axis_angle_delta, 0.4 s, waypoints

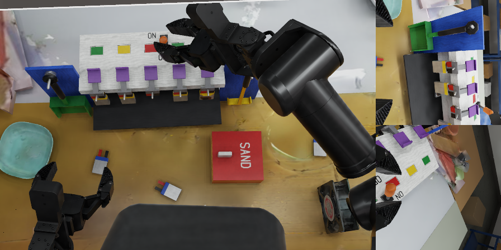R 521 29 288, 46 67 -58, 82 -57 0, 42. L 275 225 191, 82 -12 -56, -14 -99 1, 105. Camera 96 1 1104, 27 -1 -96, -4 -100 0

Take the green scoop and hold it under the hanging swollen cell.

right position: 0.0 -0.3 1.1; rotation: 0.53 -0.85 0.02 0.4; gripper: 4.1
